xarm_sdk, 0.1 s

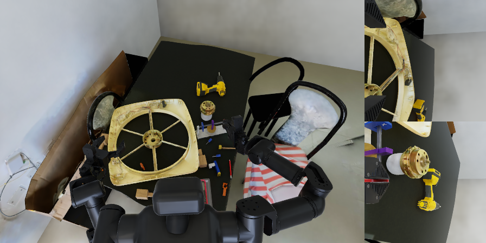R 594 -292 150, 85 16 -50, 19 -98 1, 5. L 481 329 220, 92 -28 -27, -29 -96 2, 108. Camera -105 -22 1185, 57 -1 -82, -4 -100 -2
right.set_servo_cartesian([593.7, -291.8, 150.1, 179.2, -60.3, 11.9])
right.set_gripper_position(37)
left.set_servo_cartesian([481.1, 328.8, 219.9, 175.6, -74.2, -12.6])
left.set_gripper_position(850)

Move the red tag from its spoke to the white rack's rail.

right.set_servo_cartesian([594.6, -291.7, 144.5, 179.4, -60.6, 11.8])
right.set_gripper_position(0)
